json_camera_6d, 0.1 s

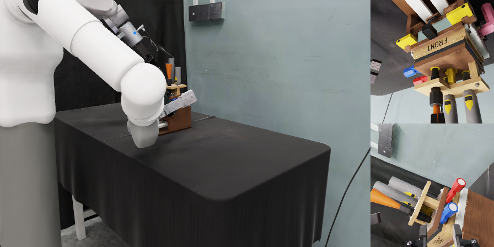R -49 -86 1145, 32 -35 88, 45 87 19, 32. L -104 -212 1226, 61 74 30, -17 -24 95, 1. Camera 360, -1 -97 -26
{"right": {"position": [-0.049, -0.086, 1.145], "rotation": [0.836, -0.336, -0.433, 0.448, 0.875, 0.185], "gripper": 0.032}, "left": {"position": [-0.104, -0.212, 1.226], "rotation": [-0.776, 0.630, 0.021, -0.171, -0.243, 0.955], "gripper": 0.001}}

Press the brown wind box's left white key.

{"right": {"position": [-0.055, -0.080, 1.156], "rotation": [0.886, -0.075, -0.457, 0.199, 0.953, 0.230], "gripper": 0.032}, "left": {"position": [-0.134, -0.221, 1.220], "rotation": [-0.799, 0.595, -0.086, -0.243, -0.189, 0.951], "gripper": 0.000}}
